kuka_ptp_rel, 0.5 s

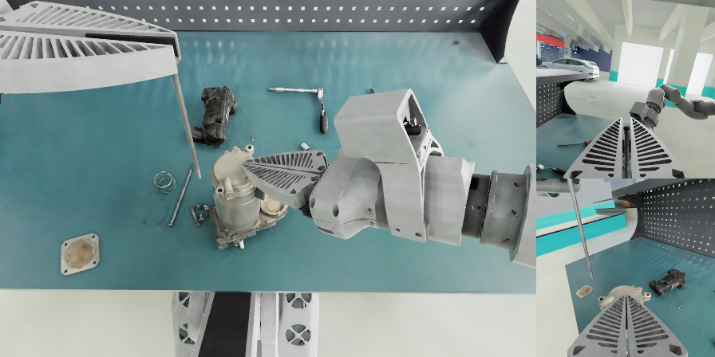R joints -98 -52 14 -138 53 -55 33, 427 -63 229, 39 78 -49, 84 -52 -16, 0. L joints -36 78 142 -119 -85 -12 -48, 423 -4 414, 6 -99 -11, -99 -7 14, 10. Camera 255 -89 546, 44 1 -90, 2 -100 0

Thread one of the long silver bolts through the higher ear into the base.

L: PTP_REL {A1 -1.19, A2 -3.67, A3 4.15, A4 -0.35, A5 -0.71, A6 -3.71, A7 3.60}
L: GRIP(0.0)
